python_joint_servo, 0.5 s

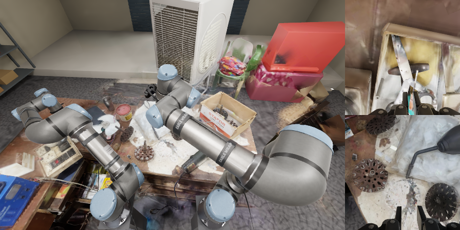R joints -41 -81 -100 -78 91 -6, 406 18 330, 10 15 -98, 82 -58 0, 23. L joints -38 -145 -49 -95 89 -3, 563 754 32, -18 -27 -95, 82 -57 1, 10. Camera -126 -59 955, 65 2 -76, 1 -100 -1
right.servo_j([-0.709, -1.414, -1.748, -1.363, 1.594, -0.101])
right.gripper.move(0.023)
left.servo_j([-0.663, -2.523, -0.852, -1.663, 1.546, -0.053])
left.gripper.move(0.010)

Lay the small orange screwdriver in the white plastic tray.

left.servo_j([-0.663, -2.479, -0.655, -1.904, 1.546, -0.053])
left.gripper.move(0.011)
